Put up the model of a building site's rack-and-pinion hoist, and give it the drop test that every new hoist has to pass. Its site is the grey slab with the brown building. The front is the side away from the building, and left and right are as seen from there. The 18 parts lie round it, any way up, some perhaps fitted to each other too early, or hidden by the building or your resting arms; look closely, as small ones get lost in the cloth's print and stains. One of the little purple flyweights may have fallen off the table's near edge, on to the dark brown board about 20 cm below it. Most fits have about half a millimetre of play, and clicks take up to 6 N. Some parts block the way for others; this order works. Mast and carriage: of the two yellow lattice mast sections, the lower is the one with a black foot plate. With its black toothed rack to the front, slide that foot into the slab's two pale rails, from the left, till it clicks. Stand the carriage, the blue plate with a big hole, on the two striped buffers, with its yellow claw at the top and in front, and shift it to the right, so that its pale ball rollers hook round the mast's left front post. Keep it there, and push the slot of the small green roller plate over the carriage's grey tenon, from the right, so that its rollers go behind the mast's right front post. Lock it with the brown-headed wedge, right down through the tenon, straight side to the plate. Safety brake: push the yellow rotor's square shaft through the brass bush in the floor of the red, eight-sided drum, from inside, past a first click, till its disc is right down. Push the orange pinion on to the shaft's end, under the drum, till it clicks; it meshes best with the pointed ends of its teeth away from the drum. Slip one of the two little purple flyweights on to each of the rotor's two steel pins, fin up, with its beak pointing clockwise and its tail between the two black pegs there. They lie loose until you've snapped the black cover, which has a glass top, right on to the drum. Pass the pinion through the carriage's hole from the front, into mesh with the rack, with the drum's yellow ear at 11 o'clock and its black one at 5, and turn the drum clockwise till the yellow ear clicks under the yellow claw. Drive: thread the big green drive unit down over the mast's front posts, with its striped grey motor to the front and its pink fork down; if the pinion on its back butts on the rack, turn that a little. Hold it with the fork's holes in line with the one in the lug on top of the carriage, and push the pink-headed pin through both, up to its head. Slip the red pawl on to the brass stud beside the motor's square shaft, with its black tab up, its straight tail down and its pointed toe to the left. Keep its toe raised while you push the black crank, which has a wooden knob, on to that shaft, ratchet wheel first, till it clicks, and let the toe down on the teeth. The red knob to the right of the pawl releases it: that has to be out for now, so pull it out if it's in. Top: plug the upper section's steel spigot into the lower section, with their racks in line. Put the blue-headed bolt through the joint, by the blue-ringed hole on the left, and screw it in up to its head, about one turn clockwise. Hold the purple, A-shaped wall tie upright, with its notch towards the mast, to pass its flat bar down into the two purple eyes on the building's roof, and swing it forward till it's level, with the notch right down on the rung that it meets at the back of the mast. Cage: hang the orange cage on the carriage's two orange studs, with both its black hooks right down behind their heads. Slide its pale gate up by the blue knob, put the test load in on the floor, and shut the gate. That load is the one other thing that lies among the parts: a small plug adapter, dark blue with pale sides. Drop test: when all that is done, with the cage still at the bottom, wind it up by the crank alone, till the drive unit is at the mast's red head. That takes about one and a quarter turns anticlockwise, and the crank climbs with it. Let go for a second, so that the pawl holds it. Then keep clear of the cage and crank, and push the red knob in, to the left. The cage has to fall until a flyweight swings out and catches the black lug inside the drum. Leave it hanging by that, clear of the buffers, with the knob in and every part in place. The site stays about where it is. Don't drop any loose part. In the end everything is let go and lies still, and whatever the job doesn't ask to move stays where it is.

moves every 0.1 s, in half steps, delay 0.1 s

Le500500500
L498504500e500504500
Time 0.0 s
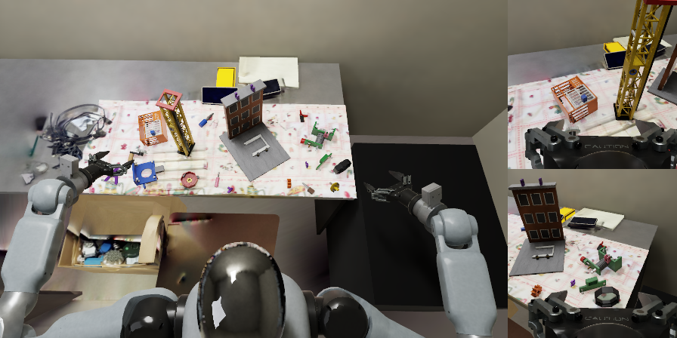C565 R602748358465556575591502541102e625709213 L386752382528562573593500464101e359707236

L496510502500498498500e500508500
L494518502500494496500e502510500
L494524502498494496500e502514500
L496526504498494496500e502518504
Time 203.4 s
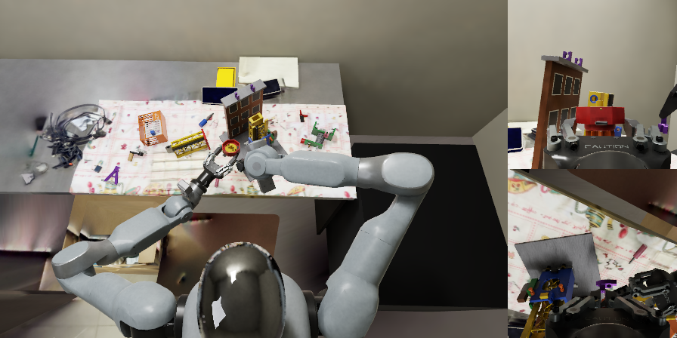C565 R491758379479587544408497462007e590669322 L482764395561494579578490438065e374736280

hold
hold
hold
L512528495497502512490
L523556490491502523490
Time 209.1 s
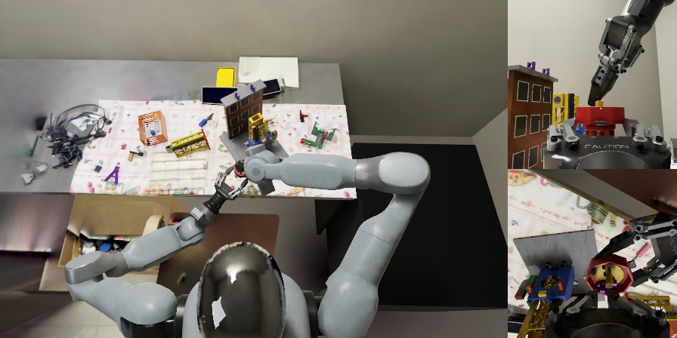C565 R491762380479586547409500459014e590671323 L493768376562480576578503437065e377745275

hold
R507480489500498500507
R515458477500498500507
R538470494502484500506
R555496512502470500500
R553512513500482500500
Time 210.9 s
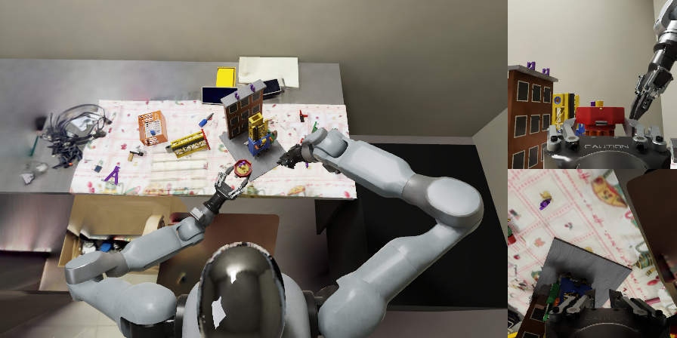C565 R525771386456586526449500414021e613670303 L493768376562480576578503437065e377745275

R556528522500482498500
R555532520502476498500
R557534518500482498500
R553532519500480500500
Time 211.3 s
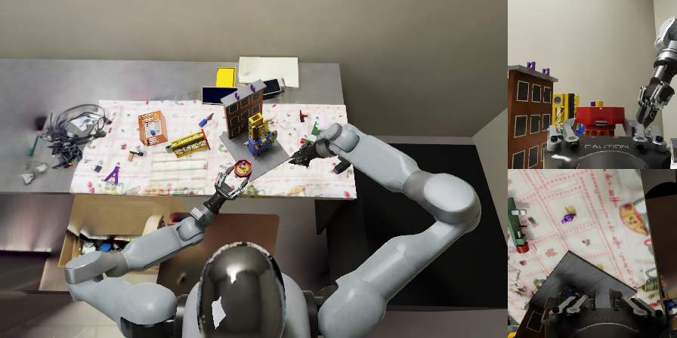C565 R536777389453586519464501407021e612671304 L493768376562480576578503437065e377745275

R557534520500476500500
R557534520500482498500
R556532522500480498500
R553532519500478498500
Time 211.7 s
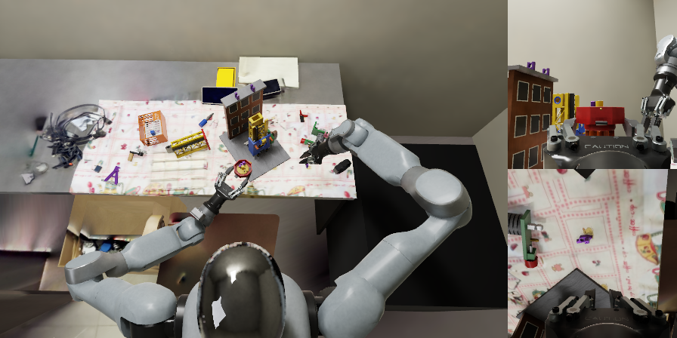C565 R546783391450586510481500402021e610674308 L493768376562480576578503437065e377745275

R555534520502482496500
R533520514500490498500
R525514512500492500500
R523514513500490500500
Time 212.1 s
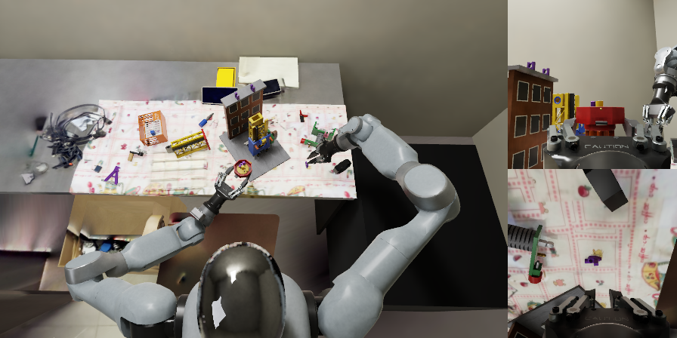C565 R554789393450587503493500400021e607679313 L493768376562480576578503437065e377745275

R525514512500492498500
R519510511502492500500
R515508509502494500500
R513508507500496500500
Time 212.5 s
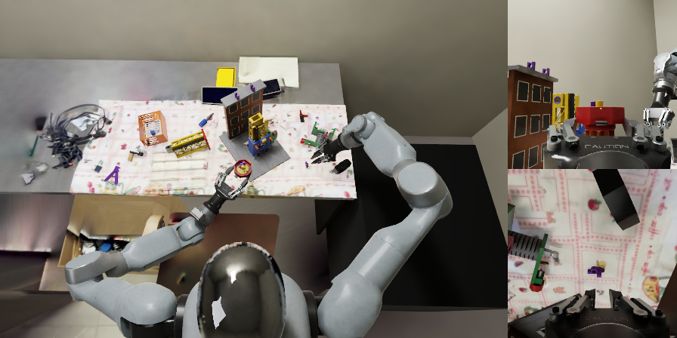C565 R559792395450587500500500400021e605682315 L493768376562480576578503437065e377745275

R509504507500494500500
R509506509502494500500
R509506509502496500500
R506504506
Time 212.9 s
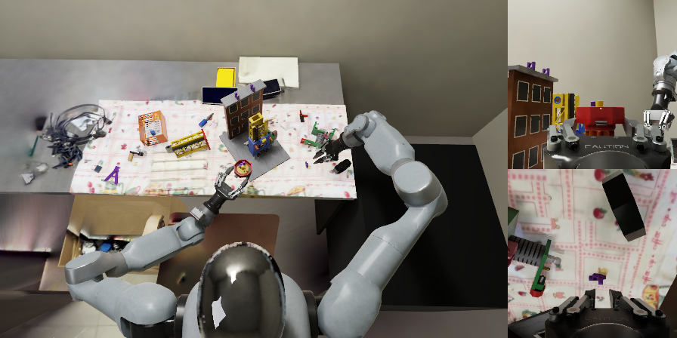C565 R561793395451587498504500400021e603684317 L493768376562480576578503437065e377745275

R502500504
R496496504
R496496502
R496496502
R496496504
R496498504
R496498502
R496498502
R496496502
R496496504
R496498504
R496498502
R496498502
R486512503500498502500
R478524503
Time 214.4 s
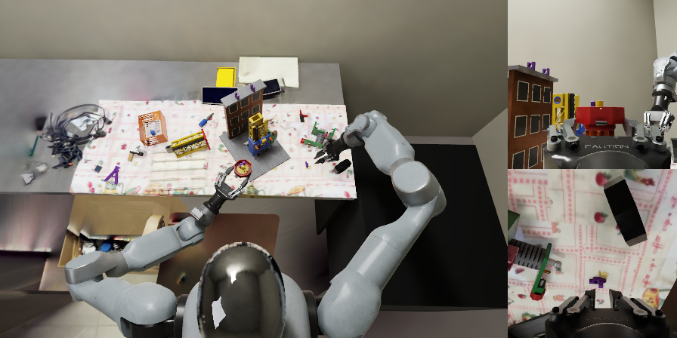C565 R562794396451587498505500400021e603685318 L493768376562480576578503437065e377745275

R478526503500500504500
R484516505
R488514505
R486510505
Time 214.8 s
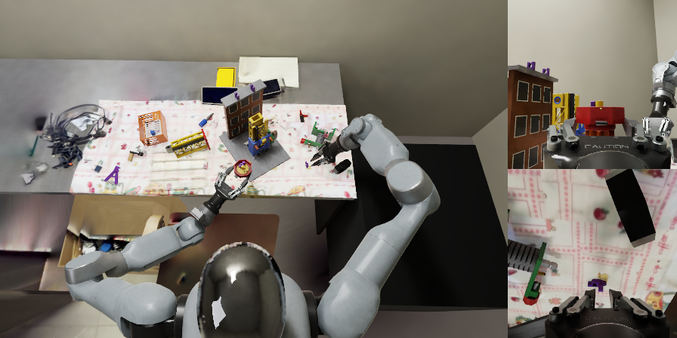C565 R559799395450586497505500400021e601688319 L493768376562480576578503437065e377745275

R486510503
R488510505
R488510503
R488510505
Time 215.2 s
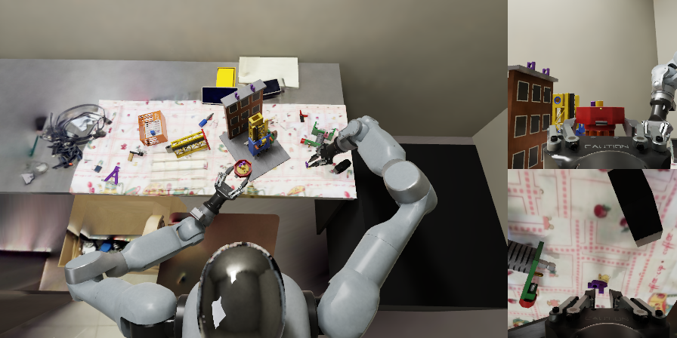C565 R557802395450586497505500400021e600689320 L493768376562480576578503437065e377745275

R490506505
R492502505
R494498504
R494498504
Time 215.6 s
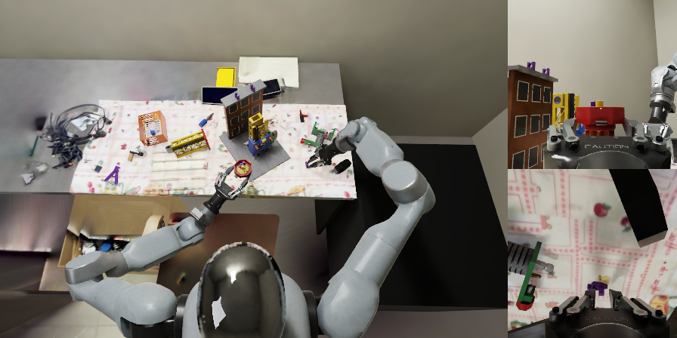C565 R556803396450586497505500400021e600690321 L493768376562480576578503437065e377745275

R496498502
R496498502
R496498502
R496498502
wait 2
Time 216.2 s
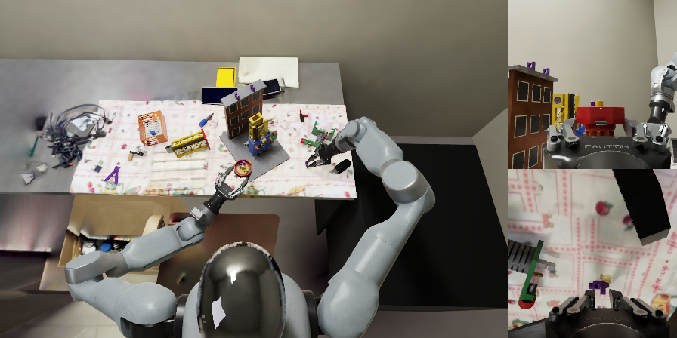C565 R556803396449586498505500400021e600690321 L493768376562480576578503437065e377745275

R500500500500500500478
R500500500500500500478
R500500500500500500488
R500500500500500500493
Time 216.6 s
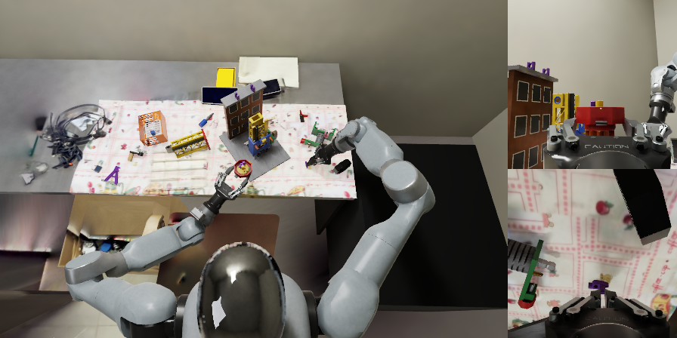C565 R556803396449586498505500400007e600689320 L493768376562480576578503437065e377745275

R500500500500500500493
R500500500500500500493
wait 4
R496474498500502500493
R494448496498506500493
R473420490500520500493
R452410477500534500493
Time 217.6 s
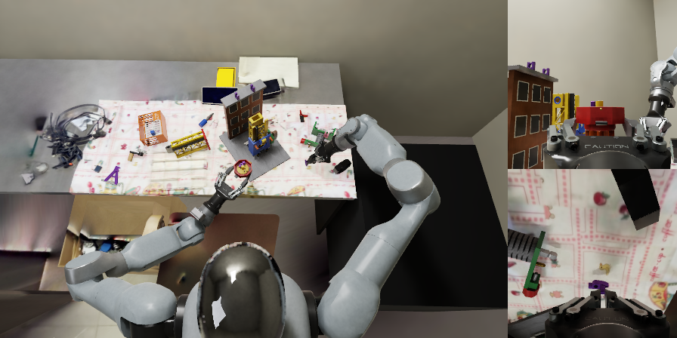C565 R554796396449586500500500400007e602685318 L493768376562480576578503437065e377745275

R431410462500534502493
R427418459498534502493
R427426457498534500493
R425428461500534500493
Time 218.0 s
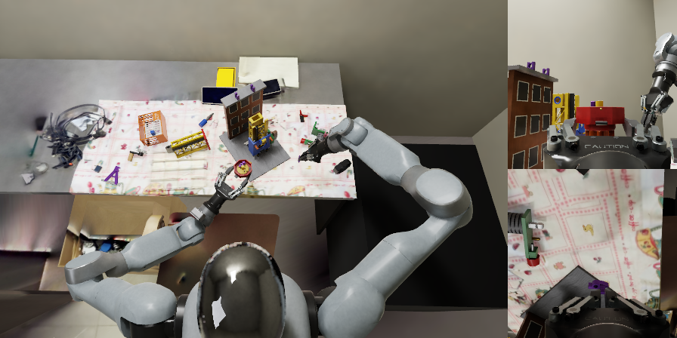C565 R543779391452587514471500404007e611672306 L493768376562480576578503437065e377745275

R419432459500534502493
R421440459500534502493
R427452463500530500493
R434458466500526500493e480460501
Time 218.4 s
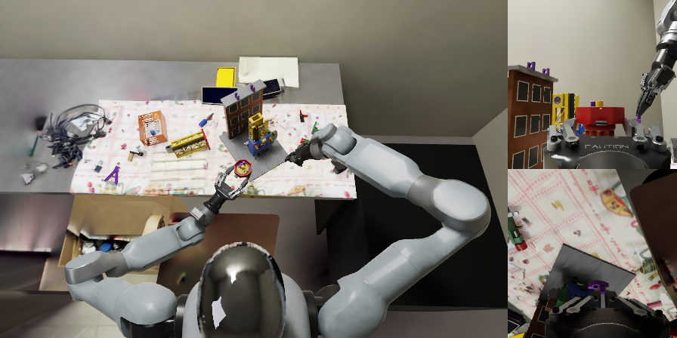C565 R528767385457586527446499416007e614667300 L493768376562480576578503437065e377745275

R448470475500520500493e470448506
R452476477502522498493
R446478477500528498493
R446478475500518500493e459456515
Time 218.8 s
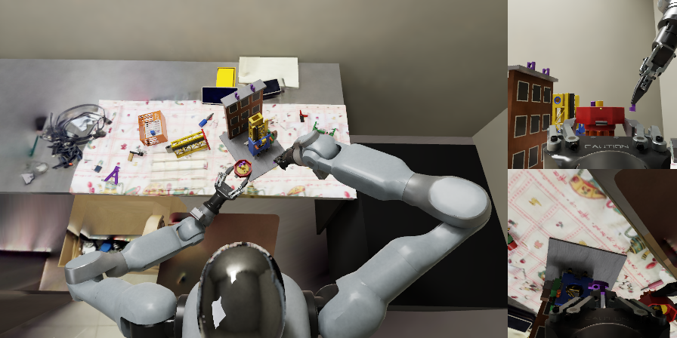C565 R518761381464587535430499429007e609660301 L493768376562480576578503437065e377745275

R447480481502520500493e447448520
R449484483500530498493
R453488481500520498493
R453488487502520500493
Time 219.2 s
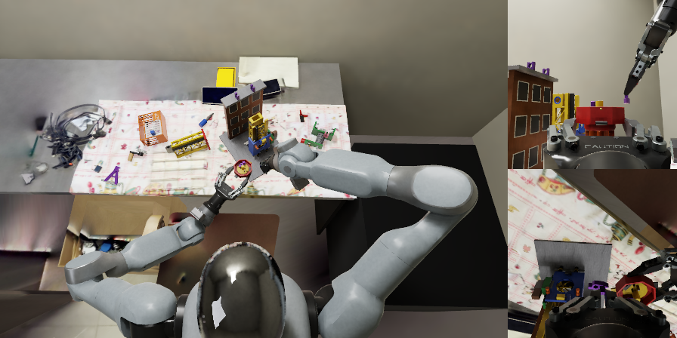C565 R506757376471587540418499443007e598651306 L493768376562480576578503437065e377745275

R453492487500526500493
R451494485500520500493
R472496494502510500493
R478500495500510500493
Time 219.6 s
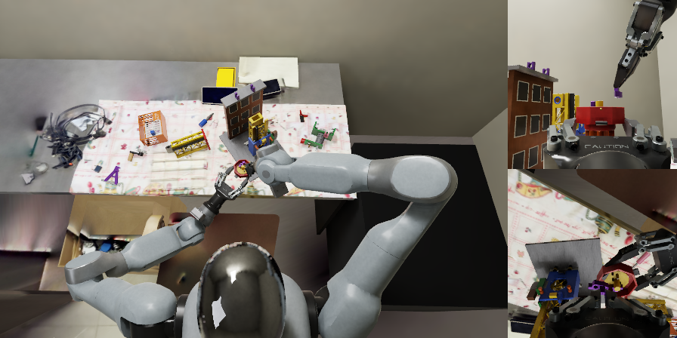C565 R498755374477587545410499456007e588647311 L493768376562480576578503437065e377745275

R478502495500512500493
R474500498500510500493
R480500497500510500493
R484498499502508500493
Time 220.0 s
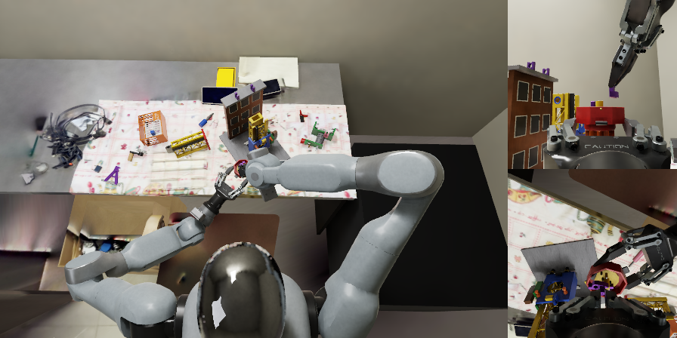C565 R494756373481587546407499464007e582646314 L493768376562480576578503437065e377745275

R486500499500506500493
R486500499500506500493
R484500501500508500493
R488500501500506500493
